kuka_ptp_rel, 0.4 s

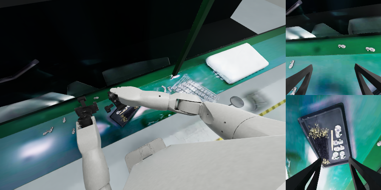R joints -35 -16 64 80 49 -40 84, 512 55 124, 1 0 -100, 97 23 1, 59. L joints -6 8 -1 -99 0 40 -1, 600 273 170, 80 7 -60, -1 -99 -14, 89. Torso joints -157. Base. Head -25 62. Camera 183 33 875, 41 -21 -89, -43 -90 2

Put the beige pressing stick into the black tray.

END
